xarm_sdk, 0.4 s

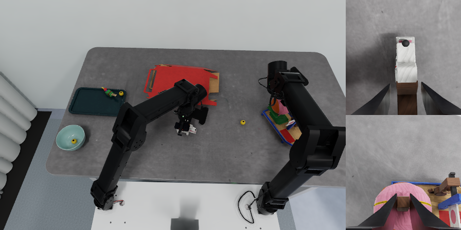R 398 -419 176, 34 -64 -70, -90 -43 -5, 13. L 316 5 55, 0 -1 -100, -96 27 0, 33. Camera -137 34 872, 53 2 -85, 3 -100 -1
right.set_servo_cartesian([397.6, -419.0, 176.1, -176.2, -45.8, -67.3])
right.set_gripper_position(125)
left.set_servo_cartesian([315.9, 5.2, 54.7, 179.9, -0.4, -105.7])
left.set_gripper_position(324)

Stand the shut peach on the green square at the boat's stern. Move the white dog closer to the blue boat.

right.set_servo_cartesian([391.9, -431.3, 183.5, -179.6, -49.8, -67.3])
right.set_gripper_position(0)
left.set_servo_cartesian([316.4, 12.1, 97.0, 176.6, -9.5, -94.9])
left.set_gripper_position(193)
